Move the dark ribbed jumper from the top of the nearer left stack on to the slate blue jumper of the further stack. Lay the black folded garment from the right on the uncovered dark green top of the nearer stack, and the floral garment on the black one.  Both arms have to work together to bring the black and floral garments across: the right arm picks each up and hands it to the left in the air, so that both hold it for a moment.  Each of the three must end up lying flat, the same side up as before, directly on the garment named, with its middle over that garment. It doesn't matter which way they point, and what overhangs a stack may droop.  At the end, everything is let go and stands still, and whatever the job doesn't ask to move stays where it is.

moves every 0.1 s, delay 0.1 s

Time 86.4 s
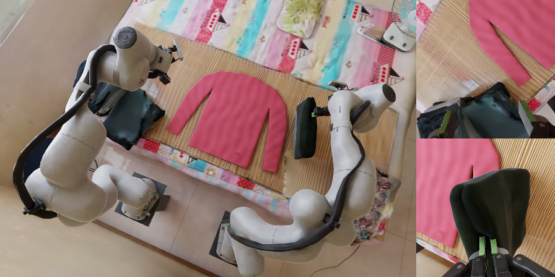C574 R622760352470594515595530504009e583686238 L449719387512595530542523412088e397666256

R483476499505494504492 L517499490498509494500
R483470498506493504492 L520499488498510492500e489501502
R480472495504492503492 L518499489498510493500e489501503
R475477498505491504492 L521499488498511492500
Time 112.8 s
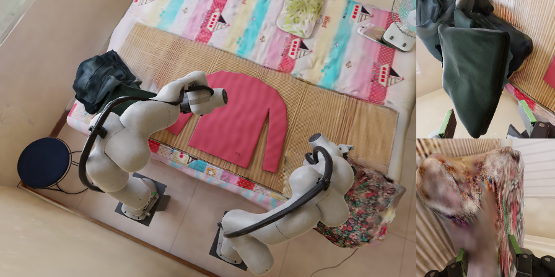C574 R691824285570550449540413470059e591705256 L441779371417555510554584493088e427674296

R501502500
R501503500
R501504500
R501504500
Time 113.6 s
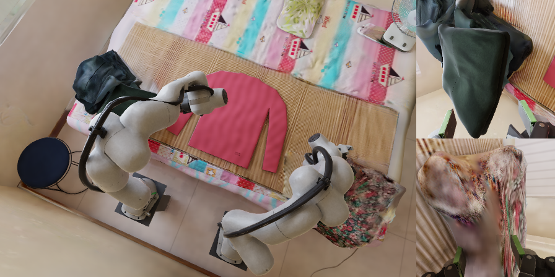C574 R691825285570550449541414470065e591706256 L441779371417555510554584493088e427674296

R501504500
R501504500
R501504500
R501502501
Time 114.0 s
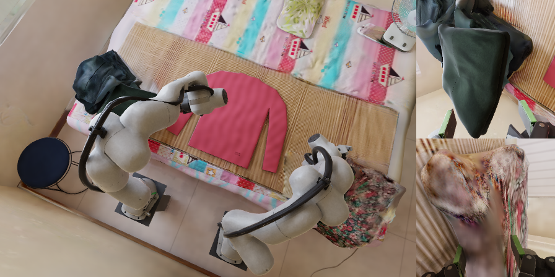C574 R691826285570550449541414470065e591707256 L441779371417555510554584493088e427674296

hold
hold
hold
hold
hold
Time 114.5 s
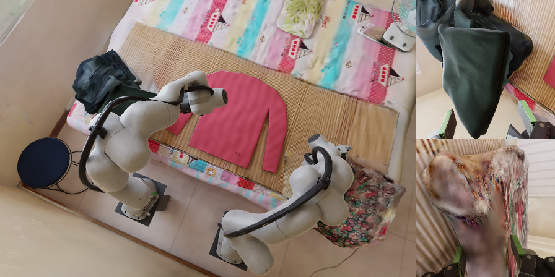C574 R691827285570550449540413470065e592707256 L441779371417555510554584493088e427674296

hold
R503501499
R505500498
R507500497
R507500497
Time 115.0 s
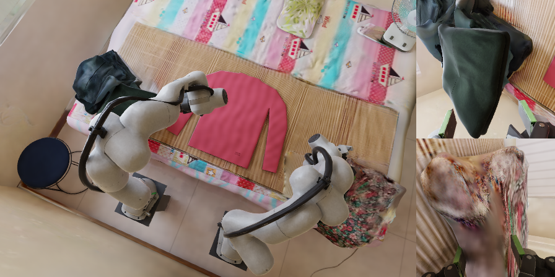C574 R692827285570550449540413470065e592708256 L441779371417555510554584493088e427674296

R504500498500500501460
R502500499500500500460
R500499499500500500460
R500499499500500500460
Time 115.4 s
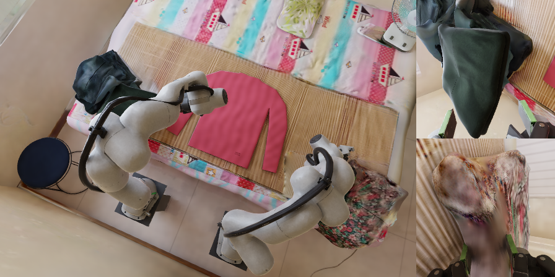C574 R694827284570550449540413470047e593708256 L441779371417555510554584493088e427674296

R500498500499500500460
R500498500499500500468
R500498500500500500478
R500500500500500500488
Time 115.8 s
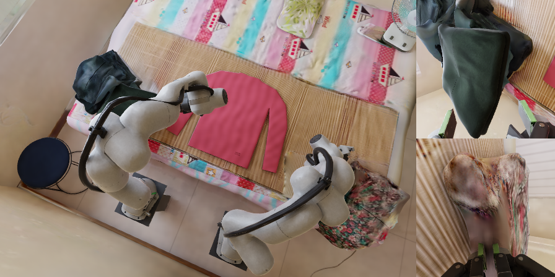C574 R694827284570550449540413471012e592708256 L441779371417555510554584493088e427674296

R500500500500500500492
R500500500500500500492
R500500500500500500492
hold
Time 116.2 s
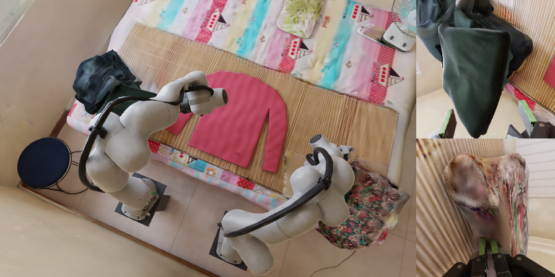C574 R694827284570550449540413471009e592708255 L441779371417555510554584493088e427673295

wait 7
R499487500505502507492 L509481501499494494500
R498474501510503513492 L519462501497488489500
R499463501512503516492 L523447503496486487500
R496467499511502515492 L522452501496487489500
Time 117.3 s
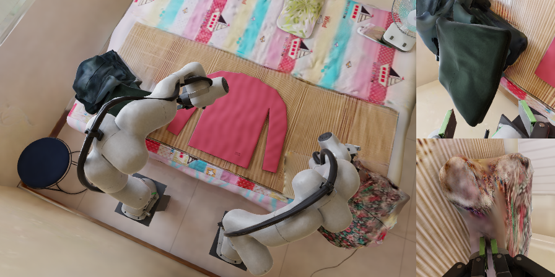C574 R694819285562562452549422462009e591702251 L446769371423564500564577498088e426673294

R494474502511502515492 L522459500496487489500
R495470504512501515492 L523455501495486489500
R496466503512500515492 L523454502495486488500
R495468504512500515492 L523457502495487489500
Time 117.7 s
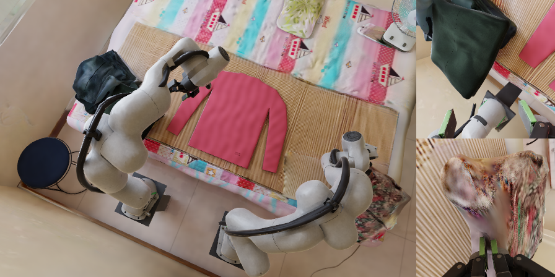C574 R692807285546581463562441448009e589692240 L455749372437576483576565508088e425673295

R494467505512500515492 L523462502496487489500
R495463506512499515492 L523464502496486488500
R494458505511499514492 L523470503496486488500
R493456505511500514492 L522474504495486488500
